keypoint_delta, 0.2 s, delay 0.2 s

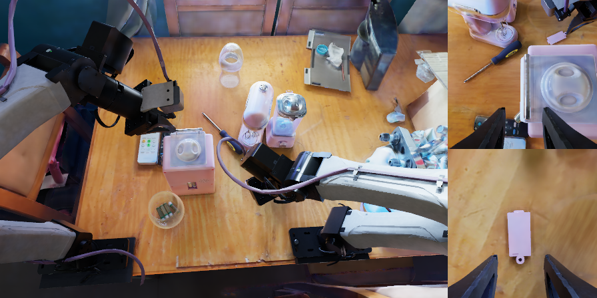R 120 659 234, -15 94 29, 88 -1 48, 38. L -102 481 316, 63 77 11, 9 6 -99, 30. Camera 716, 3 89 46, 100 -4 0

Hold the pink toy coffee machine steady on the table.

R500526499503499499494500497 L515519504498501505500502494
